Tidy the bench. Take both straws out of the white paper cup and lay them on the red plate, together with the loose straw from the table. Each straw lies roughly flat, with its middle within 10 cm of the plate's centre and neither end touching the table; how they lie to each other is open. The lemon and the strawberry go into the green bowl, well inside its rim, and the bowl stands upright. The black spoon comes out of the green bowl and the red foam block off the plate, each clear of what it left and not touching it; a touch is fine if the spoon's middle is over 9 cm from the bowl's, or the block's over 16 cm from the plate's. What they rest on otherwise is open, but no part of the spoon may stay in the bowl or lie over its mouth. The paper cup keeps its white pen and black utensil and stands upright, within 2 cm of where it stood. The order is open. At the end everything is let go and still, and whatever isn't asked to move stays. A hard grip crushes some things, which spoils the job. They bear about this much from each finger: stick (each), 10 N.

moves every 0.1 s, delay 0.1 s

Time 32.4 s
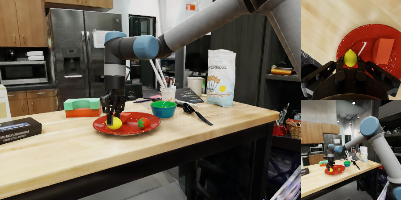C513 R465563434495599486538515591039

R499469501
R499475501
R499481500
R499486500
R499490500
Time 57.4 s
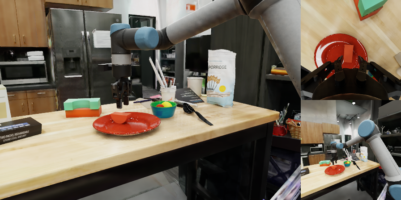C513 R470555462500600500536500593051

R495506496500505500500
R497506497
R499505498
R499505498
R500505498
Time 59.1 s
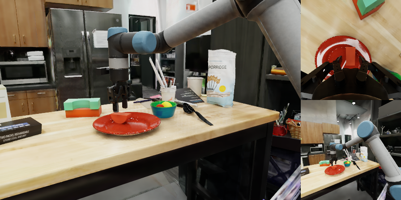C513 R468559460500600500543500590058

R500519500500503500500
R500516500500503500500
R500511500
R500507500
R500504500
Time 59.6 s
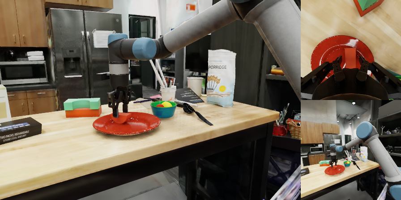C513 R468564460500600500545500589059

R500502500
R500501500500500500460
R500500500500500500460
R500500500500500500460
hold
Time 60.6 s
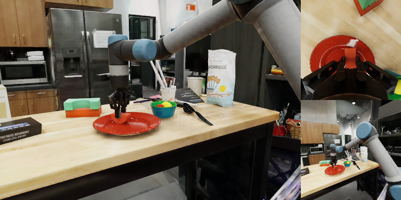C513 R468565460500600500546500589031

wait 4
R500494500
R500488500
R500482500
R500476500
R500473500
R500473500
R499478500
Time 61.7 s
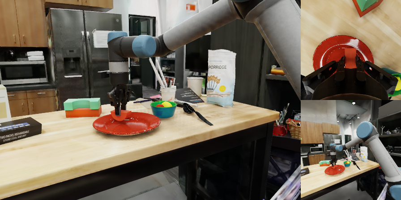C513 R468561460500600500546500589030

R499483501
R499488501
R499491501
R499492501
R499493501
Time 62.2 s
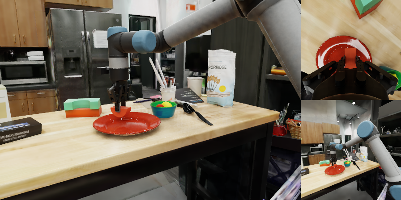C513 R468558460500600500546500589030

R500495500
R500497500
hold
hold
hold
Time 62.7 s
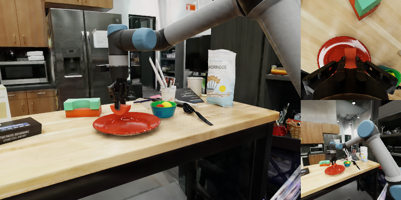C513 R468556460500600500546500589030

R500502500
R500502500
R500502500
R500502500
R500502500
R500502500
R505501500
R518500500500497499490
R539498499500494499490
R562495498500490500490
R585495494500487500490
R603497488500484500490
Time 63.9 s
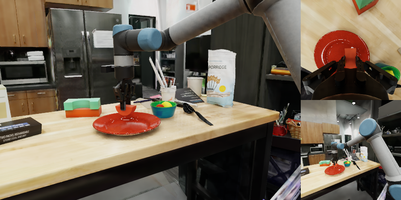C513 R476556459500600500542500591030

R615501480500482500490
R620506471500481500490
R617511465500481500490
R607514462500482501490
R591515464500485501490
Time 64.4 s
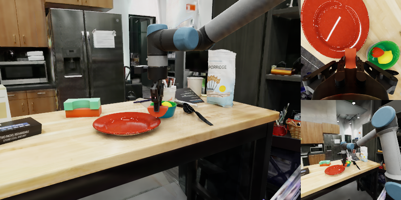C513 R509557453501600499524500597030

R568513471500489501490
R544509480500493500490
R526505488501496500490
R513502494
R507500498
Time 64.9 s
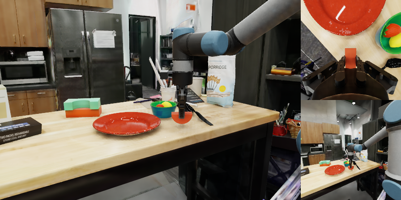C513 R528561445500600499513501599030

R504500500
R502499501
R502499501
hold
hold
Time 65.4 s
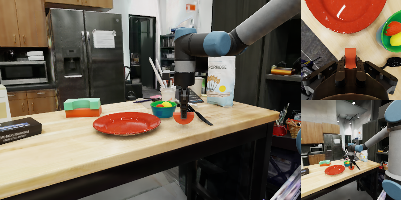C513 R529561445500600500513500599030

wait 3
R499506500
R499512500
R499516500
R499517500
R500513499
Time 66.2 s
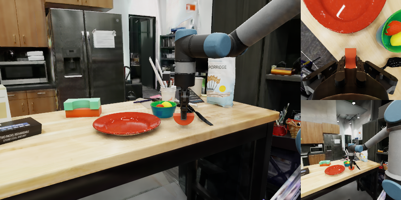C513 R529562445500600501513499599030

R500509499
R500506499
R500504499
R500503499499500500522
R500503499499500500522
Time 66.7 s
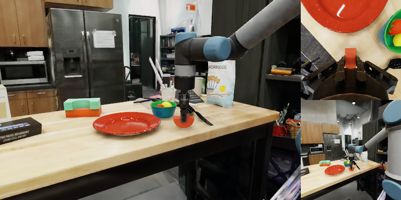C513 R529565445500600501513499599030

R500502499499500500522
R500501500499500500522
R500500500500500500517
hold
hold
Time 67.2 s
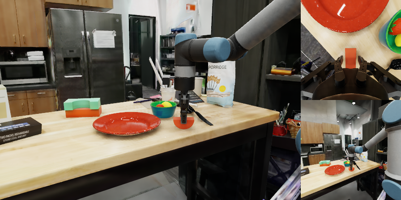C513 R529565445500600500513500599052

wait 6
R499493500
R499488500
R500482500
R500478500
R500476500
R500475500
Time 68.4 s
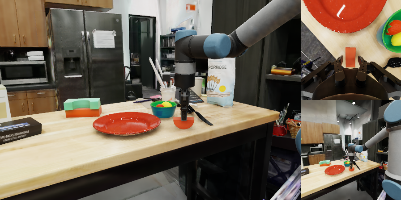C513 R530562445500600500513500599052

R499475500
R499481500
R499486500
R500492500
R500495500
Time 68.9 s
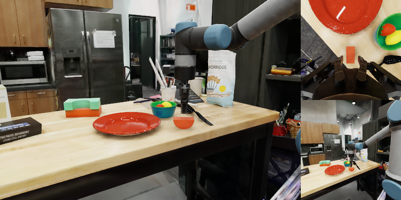C513 R529556445500600500513500599052

R500498500
hold
R498499502
R494499507501501503500
R488499516503503506500
R481499526505505510500
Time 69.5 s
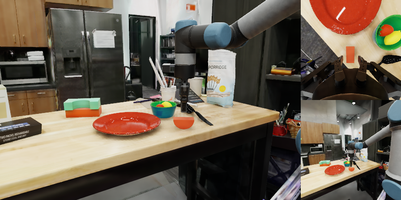C513 R529554446499600501513500599052

R474498538507507514500
R469496550509508518500
R464492560511509522500
R462488569513510525500
R462483576515510527500
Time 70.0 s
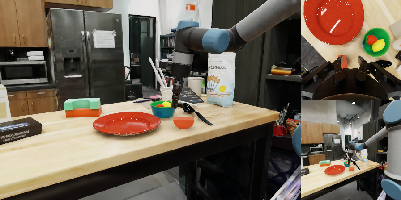C513 R521553457484598509520494598052

R463477580517510529500
R466472583519510531500
R471466583520509531500
R476461582521508532500
R483458578522506531500
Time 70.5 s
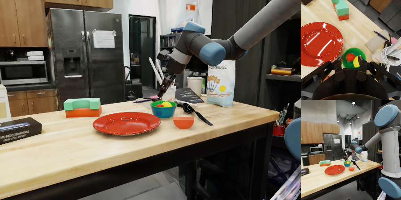C513 R509544484455584531535485593052

R489455572522505530500
R495454565522503528500
R500455557522502527500
R505456549522501524500
R508460541521501522500
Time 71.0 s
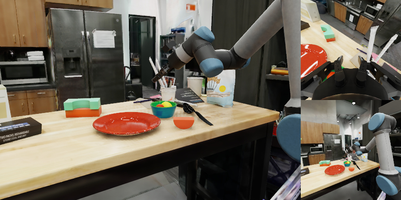C513 R506531502436560548544477587052

R511464533520500519500
R512469526518499516500
R512474519515499513500
R510481514512499510500
R508487509509499507500
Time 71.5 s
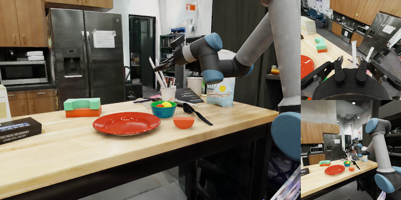C513 R508520512426535558549469581052

R505493506505500505500
R503498504503500503500
R502501503
R502502502
R501503501
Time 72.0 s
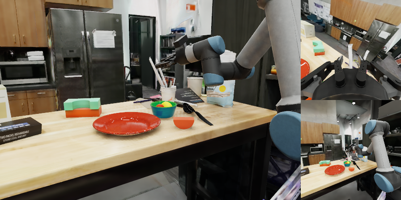C513 R509516514424528559550466580052

R501503501
R501503501
R500502500
hold
hold
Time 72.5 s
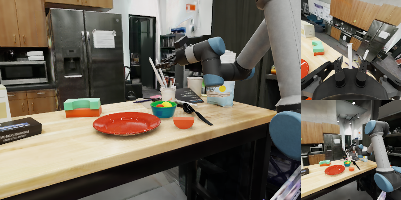C513 R510517514424527559551467580052

hold
hold
R498505503501499499480
R496509506502499499480
R494513509504498499480
R492515511505498500490
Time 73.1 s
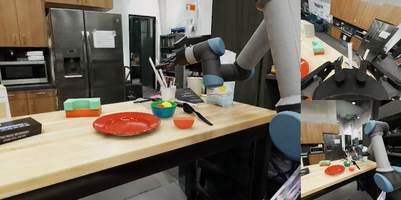C513 R510518515424528559550466580046

R491516512505497500493
R490517513506497500500
R492513510505497500500
R489510510503498500500
R486507511
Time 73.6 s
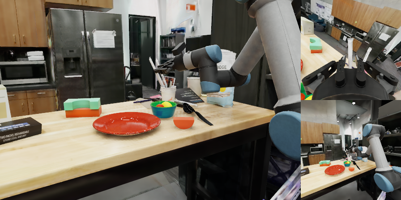C513 R507523518423525559548462579032

R484506512
R481505513
R480506514
R480506514
R483505511
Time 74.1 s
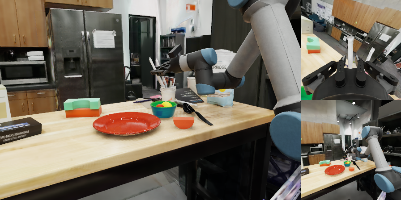C513 R503526522423525559548462579032

R488503508
R492501504
R495500502
R497500501
R497499500501500500479
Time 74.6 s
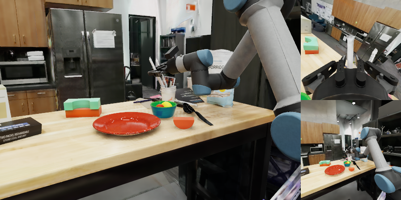C513 R500527524423525558548462579032

R498499500501500500479
R499499500501500500479
hold
R500500500500500500491
hold
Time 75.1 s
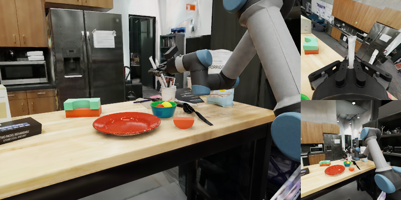C513 R499527524423524559548461579011

hold
hold
hold
hold
hold
hold
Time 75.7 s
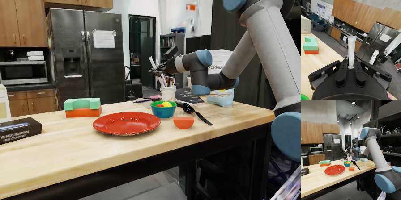C513 R499527524423524559548461579011

R498494499
R496488498
R494483497
R493478496
R492475496
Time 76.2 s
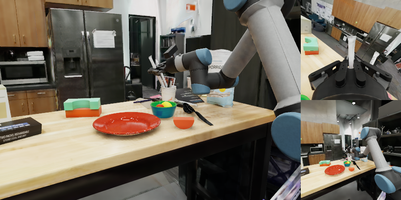C513 R499525524423525558548462579011

R492474496
R492475496
R492475496
R492474496
R491473496
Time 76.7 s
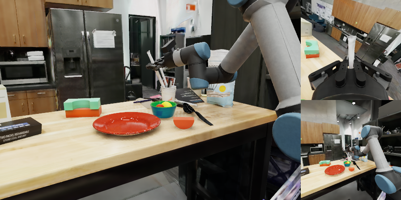C513 R497519523423525558548462579011

R491473496
R491473496
R491472495
R492474496
R492474495
